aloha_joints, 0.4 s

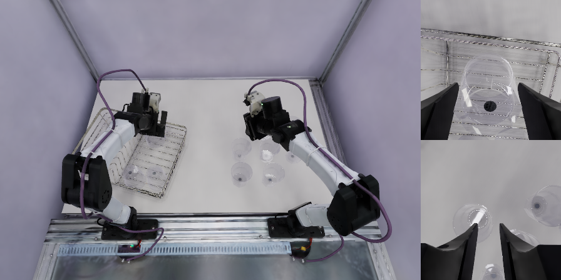R joints 23 76 60 -28 -6 -4, 325 -146 183, 63 39 -67, 51 -86 -2, 29. L joints -11 89 64 -31 -1 1, 366 236 123, 56 -9 -82, -19 -98 -2, 75. Camera -177 5 960, 51 0 -86, -1 -100 -1
[-0.189, 1.548, 1.119, -0.537, -0.015, 0.010, 0.83, 0.403, 1.322, 1.049, -0.482, -0.104, -0.078, 0.33]

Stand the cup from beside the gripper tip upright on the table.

[-0.192, 1.193, 1.127, -0.539, 0.001, -0.010, 0.37, 0.380, 1.340, 1.046, -0.308, -0.171, 0.263, 0.49]
